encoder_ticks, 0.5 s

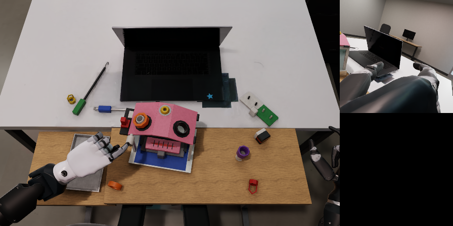R joints -7 -25 -19 -11 -3 5 0, 443 -370 229, 78 63 7, 57 -75 33, 50, tips 11 85 165, 12 154 178, -5 101 117, -19 108 113, -38 117 110. L joints -23 52 -40 -14 68 -9 33, 394 136 173, 66 -56 -50, -5 -70 71, 34, tips 10 101 158, 11 159 162, 26 112 111, 34 109 111, 57 108 108. Camera 133 -19 880, 47 4 -88, 9 -100 0
1971,1762,1834,1923,2016,2108,2046,50,11,85,165,12,154,178,-5,101,117,-19,108,113,-38,117,110,1782,2638,1598,1893,2818,1947,2425,34,10,101,158,11,159,162,26,112,111,34,109,111,57,108,108

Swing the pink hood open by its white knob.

1971,1762,1834,1923,2016,2108,2046,48,11,85,165,12,154,178,-5,101,117,-19,108,113,-38,117,110,1773,2642,1579,1896,2820,1962,2433,40,10,102,158,11,159,162,26,112,111,34,109,111,57,108,108
